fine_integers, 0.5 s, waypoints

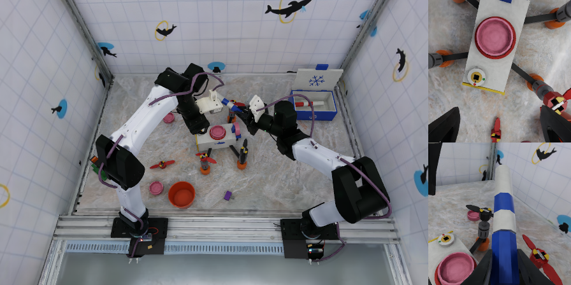R 366 -53 226, 59 78 -21, 81 -57 16, 19. L 313 85 220, 11 -23 -97, -91 -42 0, 67. Camera -172 14 950, 49 2 -87, 1 -100 -2
36566,-5272,22612,-18229,-11083,-16097,1933,31254,8491,22004,25207,-16043,3305,6668

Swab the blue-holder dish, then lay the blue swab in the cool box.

38666,-8876,22347,-20088,-7665,-16813,0,34303,4158,18621,25198,-16260,3073,6737
